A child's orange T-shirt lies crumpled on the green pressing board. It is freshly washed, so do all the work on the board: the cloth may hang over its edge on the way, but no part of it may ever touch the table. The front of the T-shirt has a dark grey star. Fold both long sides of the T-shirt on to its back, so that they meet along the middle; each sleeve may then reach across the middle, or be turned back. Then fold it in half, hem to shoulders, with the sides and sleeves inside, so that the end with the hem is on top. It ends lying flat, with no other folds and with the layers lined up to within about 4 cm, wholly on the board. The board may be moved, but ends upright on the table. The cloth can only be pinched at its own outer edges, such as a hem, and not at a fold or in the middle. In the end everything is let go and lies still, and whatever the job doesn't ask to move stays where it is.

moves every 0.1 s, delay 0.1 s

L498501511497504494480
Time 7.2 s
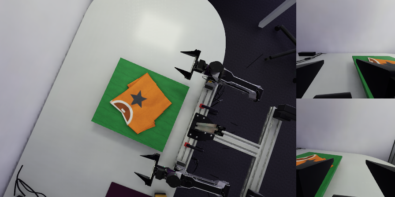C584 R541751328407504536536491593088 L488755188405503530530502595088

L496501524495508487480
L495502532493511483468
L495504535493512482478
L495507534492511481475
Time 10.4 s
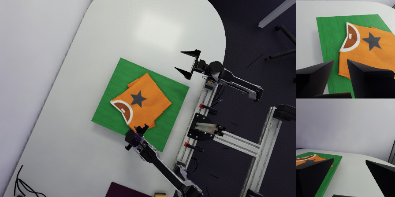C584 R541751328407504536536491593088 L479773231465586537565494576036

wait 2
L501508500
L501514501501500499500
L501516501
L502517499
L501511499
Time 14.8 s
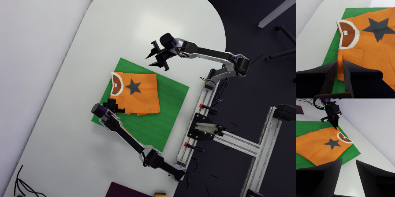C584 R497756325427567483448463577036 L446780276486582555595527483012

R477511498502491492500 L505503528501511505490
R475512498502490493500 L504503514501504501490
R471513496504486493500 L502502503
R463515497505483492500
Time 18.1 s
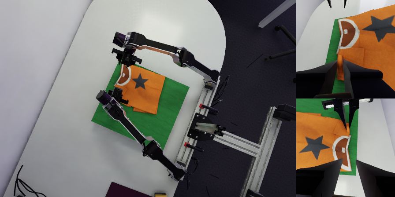C584 R466769323464587466408474530036 L453780290491581558590531470012

L505500506500501500490
L503500504
hold
hold
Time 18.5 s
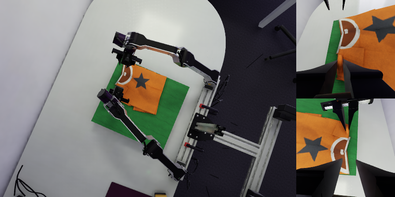C584 R466769323464587466408474530036 L453780291491581558590531469012

hold
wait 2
R500510503
R501519506
R502518506
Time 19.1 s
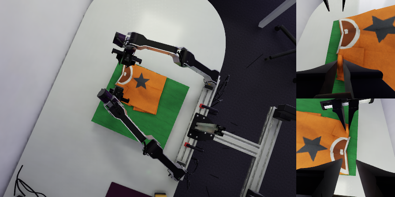C584 R465772323464587466408473529036 L454780292492581558590531469012

R503516505
R501513506
R501512506
R501510505
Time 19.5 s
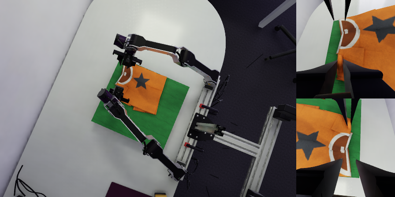C584 R466778324465587466408474529036 L454780292492581558590531469012

R500506504
R500505504
R500506503
R500508503
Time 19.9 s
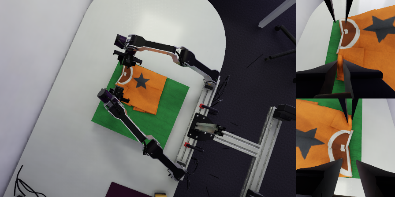C584 R466781324465587466408474529036 L454780292492581558590531469012

R500508502
R500505503
R500503503500501501464
R500503503500501500464
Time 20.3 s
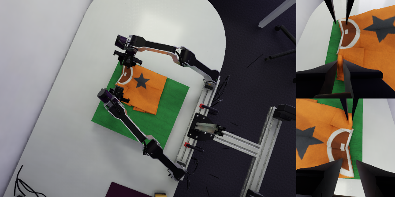C584 R466782324464587465408473529022 L454780292492581558590531469012

R500502502500501500478
R501501502500501500488
R501501502500501500488
R501501502500500500488
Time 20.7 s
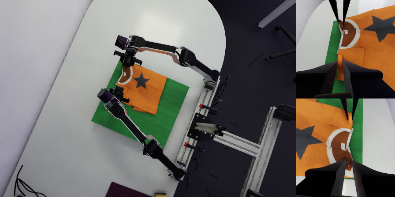C584 R466782324463586465408473529013 L454780292492581558590531469012

hold
hold
hold
hold
